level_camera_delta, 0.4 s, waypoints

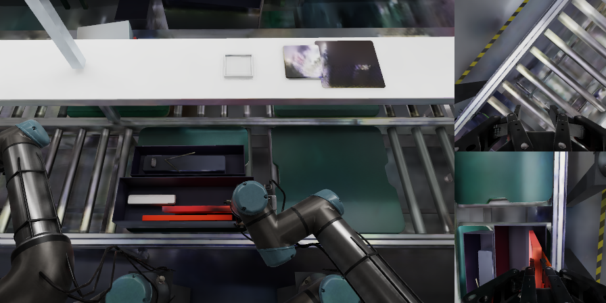R 20 926 260, -7 98 19, 0 19 -98, 12. L -678 886 360, 0 100 0, -64 0 77, 54. Camera 1153, -2 89 45, 100 2 0

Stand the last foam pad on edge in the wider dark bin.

R500507500500500499524
